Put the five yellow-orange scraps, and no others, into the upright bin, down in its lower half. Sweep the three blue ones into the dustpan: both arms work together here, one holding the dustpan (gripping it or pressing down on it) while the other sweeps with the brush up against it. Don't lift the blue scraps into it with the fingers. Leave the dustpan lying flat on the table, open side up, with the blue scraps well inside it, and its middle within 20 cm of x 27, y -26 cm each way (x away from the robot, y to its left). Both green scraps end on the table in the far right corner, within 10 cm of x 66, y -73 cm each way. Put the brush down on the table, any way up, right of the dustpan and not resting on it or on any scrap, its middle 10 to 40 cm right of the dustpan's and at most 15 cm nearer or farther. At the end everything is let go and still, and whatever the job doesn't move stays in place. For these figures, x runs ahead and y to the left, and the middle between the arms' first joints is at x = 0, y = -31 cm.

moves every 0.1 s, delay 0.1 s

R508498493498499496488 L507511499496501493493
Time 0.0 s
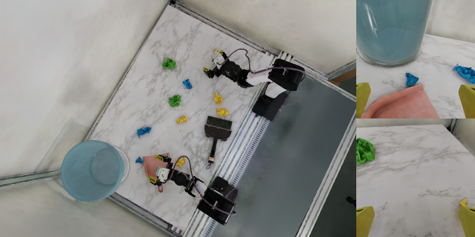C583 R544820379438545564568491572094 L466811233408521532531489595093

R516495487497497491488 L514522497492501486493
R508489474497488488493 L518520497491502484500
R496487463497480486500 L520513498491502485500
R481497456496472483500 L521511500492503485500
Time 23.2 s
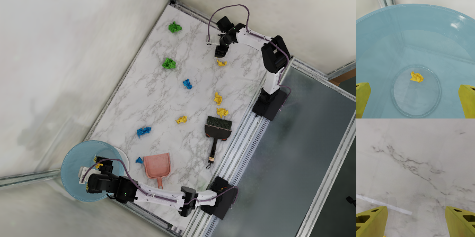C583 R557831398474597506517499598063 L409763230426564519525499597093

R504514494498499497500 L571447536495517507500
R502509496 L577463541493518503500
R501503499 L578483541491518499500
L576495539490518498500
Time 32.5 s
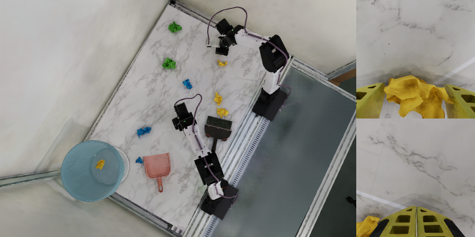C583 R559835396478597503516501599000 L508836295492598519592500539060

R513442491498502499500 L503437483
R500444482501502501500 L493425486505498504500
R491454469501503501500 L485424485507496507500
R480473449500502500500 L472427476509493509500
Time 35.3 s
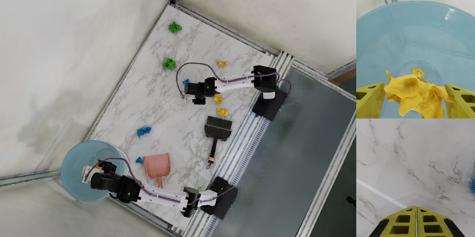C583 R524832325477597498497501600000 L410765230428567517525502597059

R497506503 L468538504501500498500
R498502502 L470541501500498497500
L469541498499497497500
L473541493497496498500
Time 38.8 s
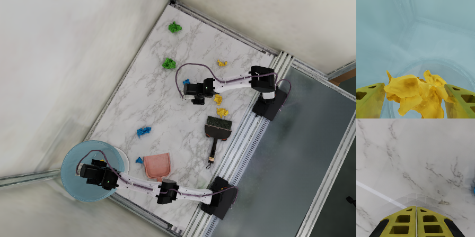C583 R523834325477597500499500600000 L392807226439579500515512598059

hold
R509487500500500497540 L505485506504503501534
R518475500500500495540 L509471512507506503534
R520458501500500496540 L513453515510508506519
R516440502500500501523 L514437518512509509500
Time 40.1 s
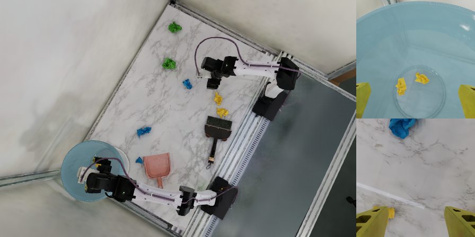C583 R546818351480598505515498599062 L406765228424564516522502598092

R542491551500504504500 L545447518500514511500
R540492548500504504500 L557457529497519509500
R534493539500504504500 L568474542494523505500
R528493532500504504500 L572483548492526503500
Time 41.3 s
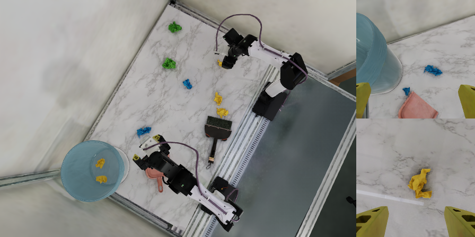C583 R566818377479598507531500595062 L468753259440564547571517568092

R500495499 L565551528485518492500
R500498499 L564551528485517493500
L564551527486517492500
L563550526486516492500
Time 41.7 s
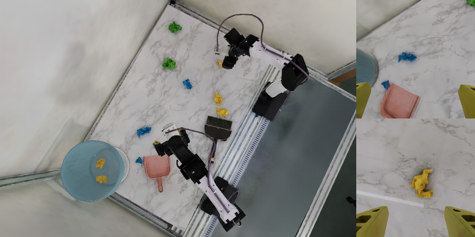C583 R566817377477597507530500595062 L490767271456574550586519548092

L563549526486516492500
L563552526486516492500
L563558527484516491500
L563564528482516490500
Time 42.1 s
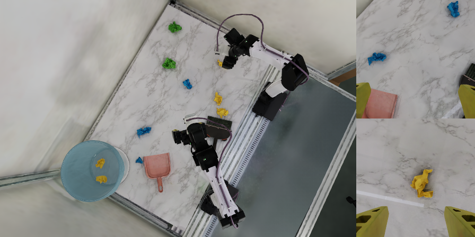C583 R566817377477597507530500595062 L512778281471581551595518527092

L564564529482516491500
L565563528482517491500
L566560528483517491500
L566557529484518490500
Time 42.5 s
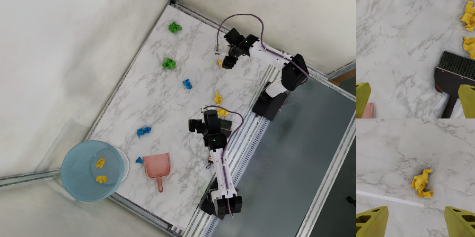C583 R566817377477597507530500595062 L532795290485591540599514505092

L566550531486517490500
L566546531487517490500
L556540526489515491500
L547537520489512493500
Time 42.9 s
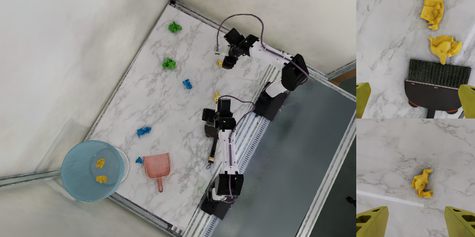C583 R566817377477597507530500595062 L552809301497595530599507486092

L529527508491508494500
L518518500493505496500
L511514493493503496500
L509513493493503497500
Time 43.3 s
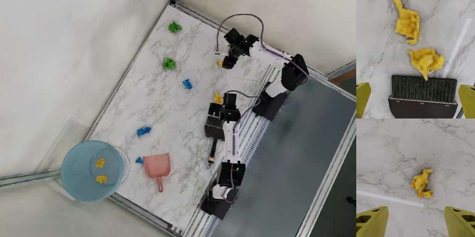C583 R566817377477597507530500595062 L559814306502596527598504480092

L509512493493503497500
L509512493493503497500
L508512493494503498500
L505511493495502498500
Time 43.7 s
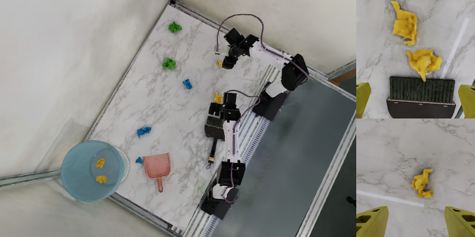C583 R566817376477597507530500595062 L560815306504596526598502479092

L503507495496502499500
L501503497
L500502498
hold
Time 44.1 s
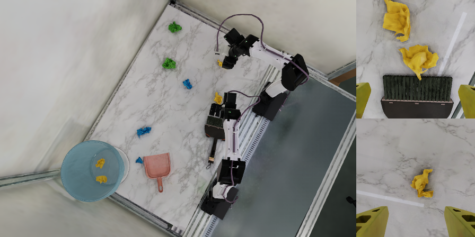C583 R566817376477597507530500595062 L561818304505597522597500477092

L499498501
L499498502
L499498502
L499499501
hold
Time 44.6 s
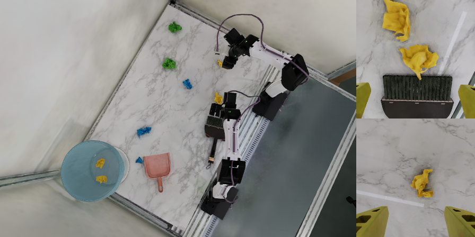C583 R566817376477597507530500595062 L561817304506597522597500477092

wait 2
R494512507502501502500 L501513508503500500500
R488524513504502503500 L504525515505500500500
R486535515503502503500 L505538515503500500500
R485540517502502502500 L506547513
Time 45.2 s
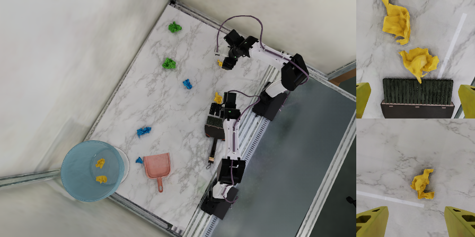C583 R566822377477597508530500595062 L562821306506597523597500477092

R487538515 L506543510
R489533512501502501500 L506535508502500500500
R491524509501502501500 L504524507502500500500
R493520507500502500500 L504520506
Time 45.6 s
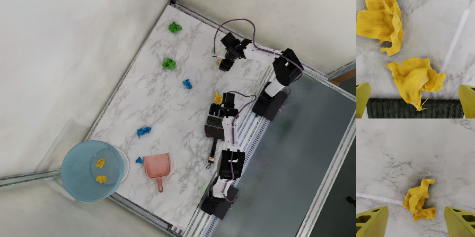C583 R565831378478597507531501595062 L563832307506598521597500476092

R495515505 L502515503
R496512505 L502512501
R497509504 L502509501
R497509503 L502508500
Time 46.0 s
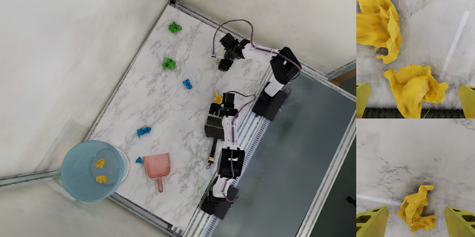C583 R564833379478597507532500595062 L563834308506597522597500476092

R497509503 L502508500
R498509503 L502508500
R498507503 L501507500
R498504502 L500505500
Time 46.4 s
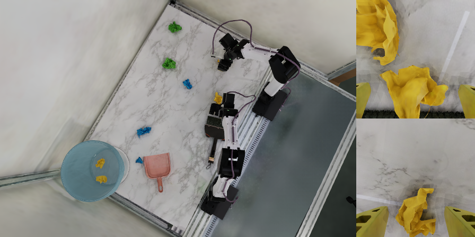C583 R564835379478597507532501595062 L564835308506597522597500475092

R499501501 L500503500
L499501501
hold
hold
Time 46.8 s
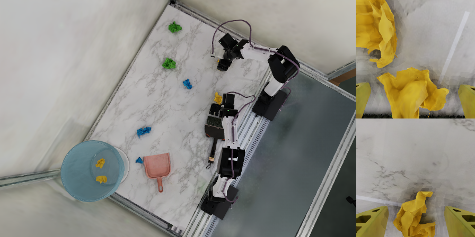C583 R563835380478597507533501594062 L564836308506597522597500475092

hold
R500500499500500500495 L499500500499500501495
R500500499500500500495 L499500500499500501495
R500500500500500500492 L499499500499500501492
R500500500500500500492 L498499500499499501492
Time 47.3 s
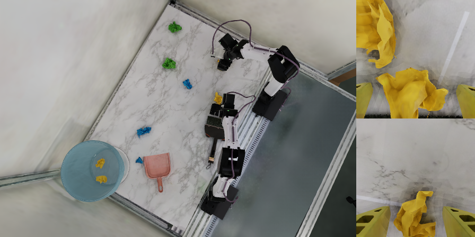C583 R563835380478597507533501594056 L564836308506597522597500475087

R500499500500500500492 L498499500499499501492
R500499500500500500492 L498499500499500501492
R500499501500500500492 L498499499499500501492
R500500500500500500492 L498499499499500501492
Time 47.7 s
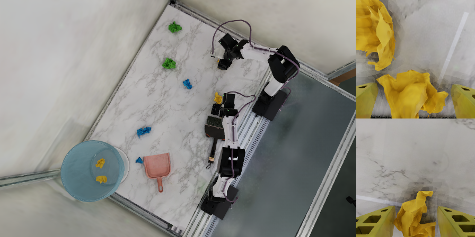C583 R563835380478597507533501594044 L564836308507597522597499475075

R500500500500500500492 L498499499500500501492
R500500500500500500492 L499499498500500500492
R500500500500500500492 L499499499500500500492
R500499500500500500495 L499499498500500500495
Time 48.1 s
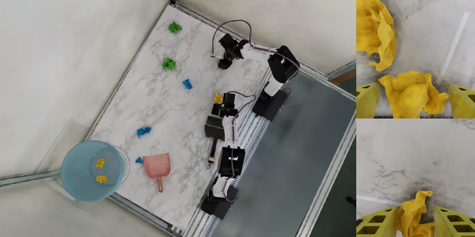C583 R563835380478597507533501594038 L564836309506597522597500475070

R500500500500500500495 L499499499500500500506
R508486494498499497506 L498485490497500501500
R517472487495499495500 L496471481495500501500
R517453486496500496500 L494453479496499501500
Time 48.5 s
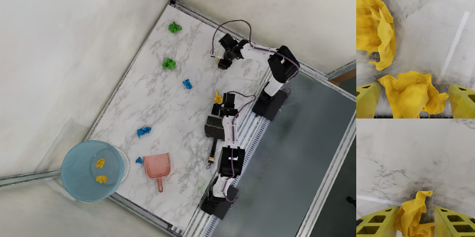C583 R564835379479598506533502594038 L564836307506598521597500476070

R513437488 L492436482500499501500
R496439480502499501500 L483422488508496501500
R485449467502497501500 L475418490513493502500
R471470446500494500500 L457425482514488504500
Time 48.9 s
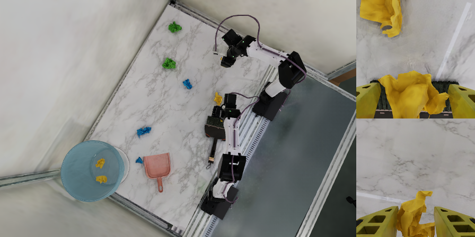C583 R564818375478597508532500595038 L561820302503598520597502477070

R460482436500492500500 L442434475515484506500
R457488434500491500500 L433445466513482506500
R455489436501492501500 L433449464513481507500
R453489439501492501500 L435449465513482507500
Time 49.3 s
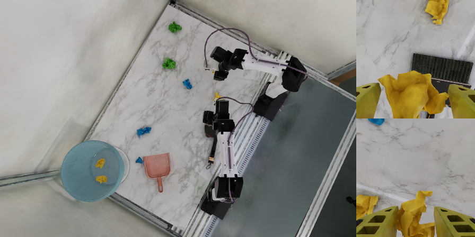C583 R551816354477597503518501598038 L544804295494595531599509492070

R452494439500492501500 L437449466514483507500
R453500445501492501500 L437449466514483507500
R453504450501493502500 L437450465514483507500
R458513466501495503500 L438451466514484508500
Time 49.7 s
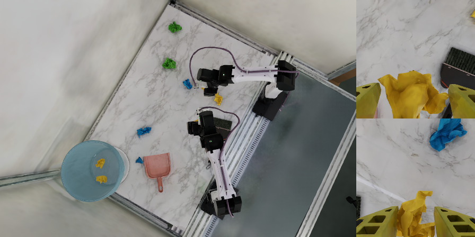C583 R537816333478598500503501600038 L523790285480590539598515515070

R460520479501497505500 L438450466515485508500
R467525492501499505500 L439448468516485509500
R470527497501500505500 L439443470517486509500
R475524498501500505500 L439437473519486510500
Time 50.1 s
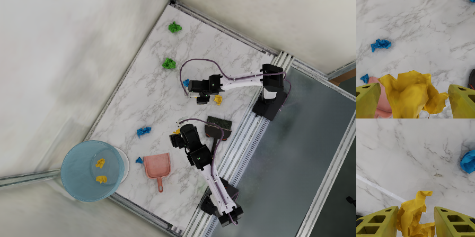C583 R529826326480598498499501600038 L501780273466584541591518538070

R480521498501500504500 L439433475520487511500
R486516499501500503500 L441433475520487511500
R492514499501499501500 L441434476520487512500
R495510498 L438438477520487512500
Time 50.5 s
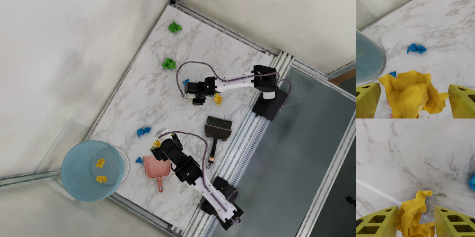C583 R524832326478597499500501600038 L479765261450576541578519559070

R497507498 L434446478519486511500
R498504498 L429453478518485511500
R498503498 L427453478519484511500
R499503498 L425456476520483512500
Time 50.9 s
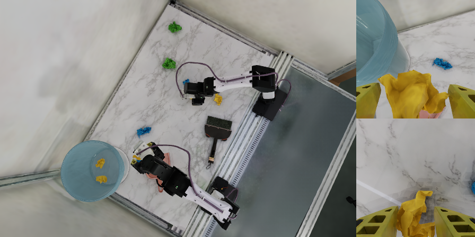C583 R523833326478597499500501600038 L458754249437568537562517576070

R499503499 L423458475520482512500
R500502499 L423468473518482511500
L422475472517482510500
L426489475515484508500
